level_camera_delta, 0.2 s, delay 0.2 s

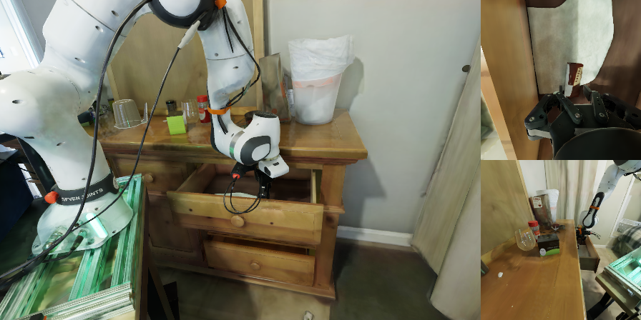R 49 540 702, -2 100 8, 27 -8 96, 54. Camera 342, -4 45 89, 100 8 0

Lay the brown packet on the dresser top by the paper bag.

R493534512498507494499
